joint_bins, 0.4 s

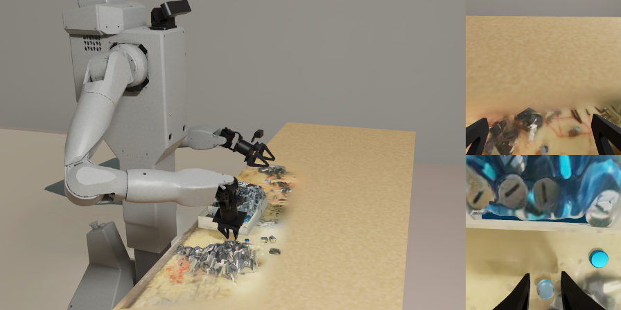R joints -13 -52 40 105 19 -29 70, 440 -218 21, -1 27 -96, 100 5 0, 27. L joints -32 3 2 -127 4 27 1, 437 236 131, 92 -2 -38, -2 -100 2, 89. Camera 973 -1651 874, -33 88 -34, 94 35 0

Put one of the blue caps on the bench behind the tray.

129 130 129 125 129 130 126 80 128 128 128 128 128 128 128 253
